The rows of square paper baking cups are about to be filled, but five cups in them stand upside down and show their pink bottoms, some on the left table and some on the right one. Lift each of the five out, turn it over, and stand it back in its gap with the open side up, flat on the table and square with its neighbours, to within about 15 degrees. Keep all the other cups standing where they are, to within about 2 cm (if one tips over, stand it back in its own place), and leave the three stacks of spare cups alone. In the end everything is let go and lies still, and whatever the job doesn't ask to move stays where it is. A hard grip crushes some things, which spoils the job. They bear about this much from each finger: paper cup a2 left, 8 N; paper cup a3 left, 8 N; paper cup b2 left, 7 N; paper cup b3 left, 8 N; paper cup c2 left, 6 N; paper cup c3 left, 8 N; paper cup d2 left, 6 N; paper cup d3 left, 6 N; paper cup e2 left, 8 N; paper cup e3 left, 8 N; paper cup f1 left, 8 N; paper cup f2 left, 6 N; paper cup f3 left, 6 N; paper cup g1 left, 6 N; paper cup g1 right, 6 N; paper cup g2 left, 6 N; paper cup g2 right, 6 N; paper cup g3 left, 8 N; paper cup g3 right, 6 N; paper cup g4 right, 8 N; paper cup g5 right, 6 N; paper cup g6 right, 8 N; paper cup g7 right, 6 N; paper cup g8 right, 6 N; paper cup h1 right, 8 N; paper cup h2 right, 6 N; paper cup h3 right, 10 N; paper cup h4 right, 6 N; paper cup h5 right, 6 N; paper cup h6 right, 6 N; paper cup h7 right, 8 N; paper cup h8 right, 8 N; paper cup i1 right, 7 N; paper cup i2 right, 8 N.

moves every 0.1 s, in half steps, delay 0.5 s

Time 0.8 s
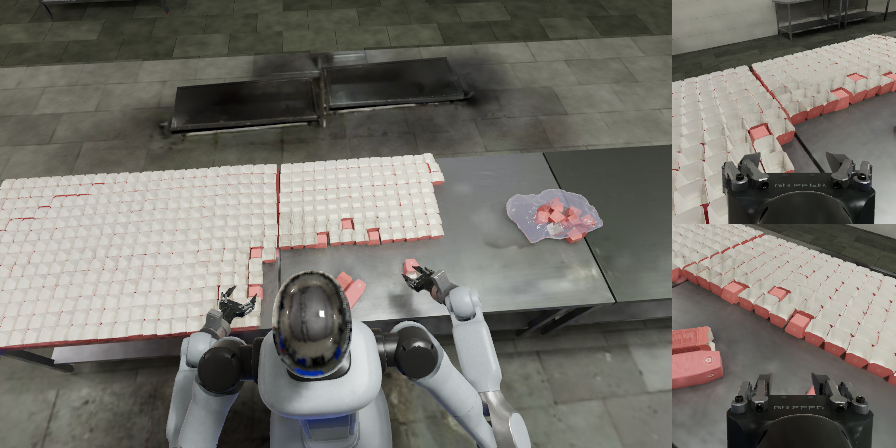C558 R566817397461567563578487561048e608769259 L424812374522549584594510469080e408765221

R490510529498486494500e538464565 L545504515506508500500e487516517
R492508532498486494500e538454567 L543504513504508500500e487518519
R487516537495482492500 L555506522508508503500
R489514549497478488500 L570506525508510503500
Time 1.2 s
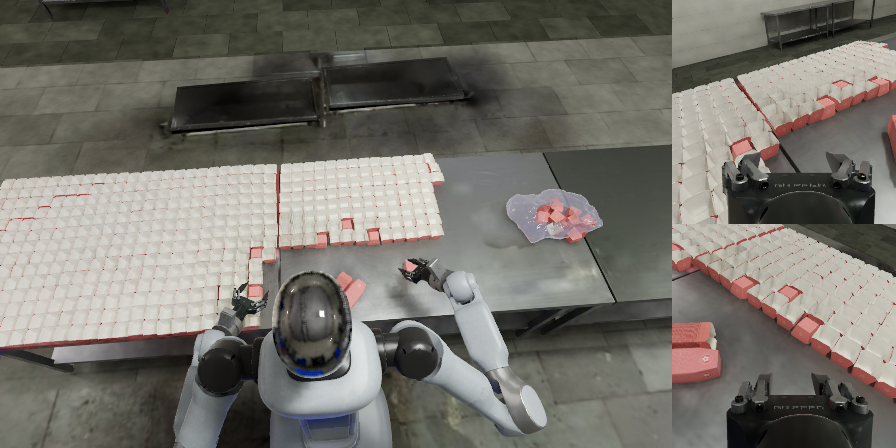C558 R563819404458571557569485570048e619764274 L435813377526545585592514464080e407769224

R494508532499488492500 L543506515504506500500
R494508532498488494500e508480559 L541504515506506500500
R485514539497482492500e499502572 L555508522508508503500
R491512549497478490500 L570508525508512503500
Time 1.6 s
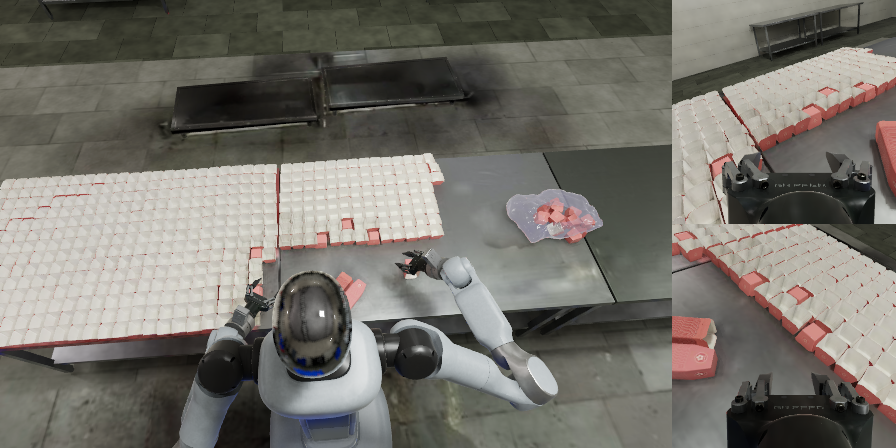C558 R560820410455573551561484578048e626758287 L444813381530542586590517460080e406773228

R492504536498488496500 L543506515504506500500
R489504537498488496500 L541506517504506500500
R485514539497482492500 L555508524508508503500
R480512553499480492500 L566510527510510503500
